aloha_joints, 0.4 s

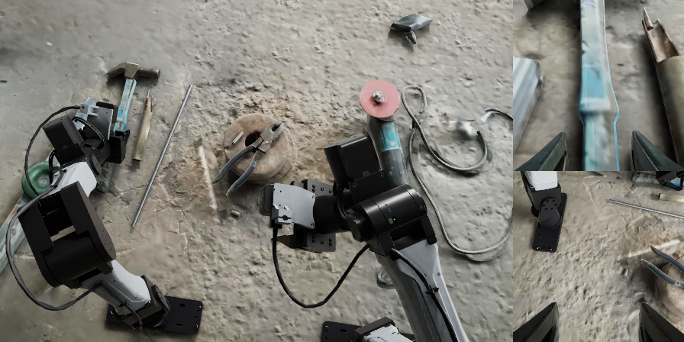R joints 31 81 95 -85 -38 -58, 179 -2 299, -9 67 -74, 99 11 -2, 55. L joints 35 107 50 4 27 28, 385 402 16, 70 -7 -71, -6 -100 4, 46. Camera 47 17 1049, 27 4 -96, 15 -99 0
[0.604, 1.860, 0.868, 0.070, 0.479, 0.484, 0.46, 0.540, 1.412, 1.663, -1.476, -0.661, -1.009, 0.56]

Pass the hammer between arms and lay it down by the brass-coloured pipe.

[0.625, 1.769, 0.896, -0.035, 0.488, 0.518, 0.47, 0.539, 1.412, 1.651, -1.477, -0.592, -1.007, 0.57]
